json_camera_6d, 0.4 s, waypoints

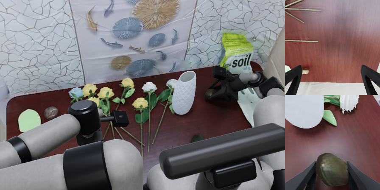R 260 -5 1329, -74 33 59, 8 -82 57, 44. L -146 132 1008, -1 56 83, 26 80 -54, 89. Camera 1138, 0 -55 -83
{"right": {"position": [0.260, -0.005, 1.329], "rotation": [-0.673, -0.469, -0.572, 0.085, -0.817, 0.570], "gripper": 0.044}, "left": {"position": [-0.146, 0.132, 1.008], "rotation": [0.965, -0.211, 0.154, 0.261, 0.799, -0.541], "gripper": 0.089}}

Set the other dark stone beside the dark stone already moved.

{"right": {"position": [0.237, 0.041, 1.284], "rotation": [-0.674, -0.148, -0.724, -0.318, -0.827, 0.465], "gripper": 0.039}, "left": {"position": [-0.144, 0.131, 1.008], "rotation": [0.965, -0.211, 0.154, 0.261, 0.799, -0.541], "gripper": 0.089}}
